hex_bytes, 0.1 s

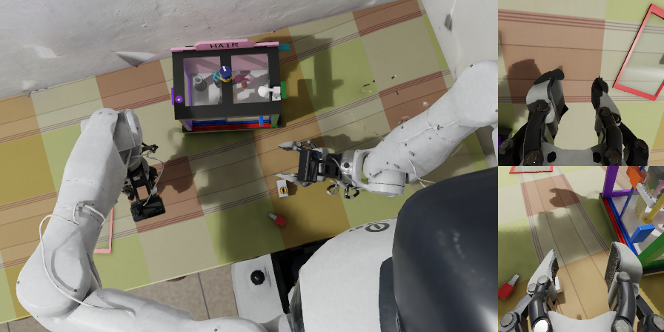R 64 1081 104, -94 31 12, 12 -3 99, 60. L -265 1097 32, 1 90 -44, -94 -14 -31, 31. Camera 1185, -1 100 8, 100 1 0

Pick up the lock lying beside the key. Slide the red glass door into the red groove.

7A078E7E28717A27D180980C92885C7F07F888CBC8
